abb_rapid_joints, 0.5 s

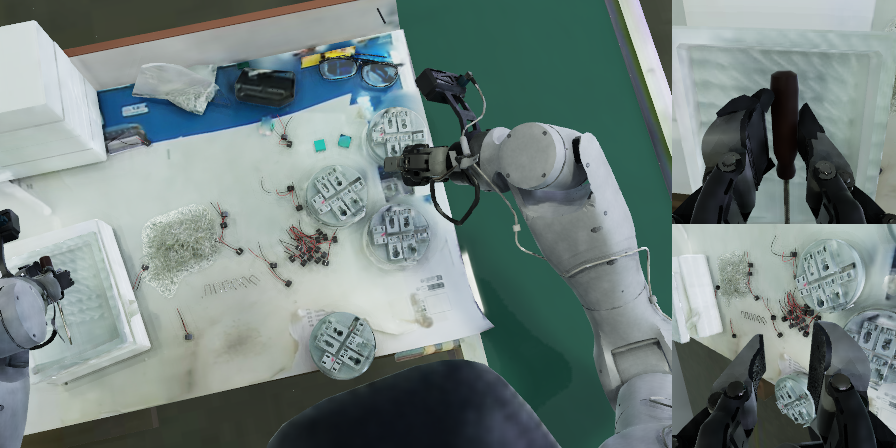R joints -64 -60 82 -107 -24 34 80, 460 -163 204, 39 58 -71, -7 -76 -65, 29. L joints 61 -39 -67 -98 36 24 -73, 466 371 137, 38 2 -93, 6 -100 0, 14. Camera 203 10 1148, 21 -7 -98, -30 -95 0
T_ROB_R: MoveAbsJ [-64.3,-60.2,82.2,-107.2,-24.3,33.9,79.8], vmax, fine, tool0;
T_ROB_R: g_MoveTo 29.1;
T_ROB_L: MoveAbsJ [61.0,-38.8,-67.0,-98.3,36.1,23.8,-73.4], vmax, fine, tool0;
T_ROB_L: g_MoveTo 14.4;

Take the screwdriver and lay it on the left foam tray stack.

T_ROB_R: g_MoveTo 30.2;
T_ROB_L: MoveAbsJ [60.2,-38.1,-65.2,-97.8,35.0,24.2,-72.4], vmax, fine, tool0;
T_ROB_L: g_MoveTo 30.1;
